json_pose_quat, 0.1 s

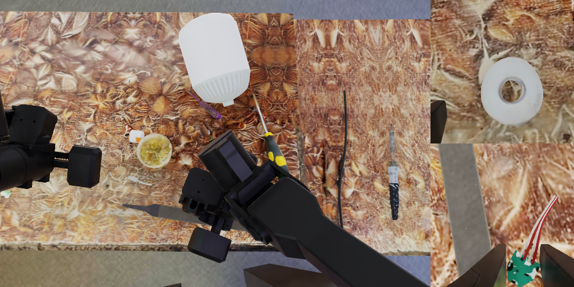R 265 -42 51, 23 38 -90, 85 -52 0, 14. L 389 195 99, 39 -15 -91, -34 -94 1, 74. Camera 172 -36 636, 33 -7 -94, -20 -98 0
{"right": {"position": [0.265, -0.042, 0.051], "rotation": [0.113, -0.849, -0.477, -0.199], "gripper": 0.014}, "left": {"position": [0.389, 0.195, 0.099], "rotation": [0.043, 0.962, -0.167, 0.210], "gripper": 0.074}}

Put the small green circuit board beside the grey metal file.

{"right": {"position": [0.237, -0.021, 0.051], "rotation": [0.140, -0.763, -0.604, -0.181], "gripper": 0.000}, "left": {"rotation": [0.043, 0.962, -0.167, 0.211]}}
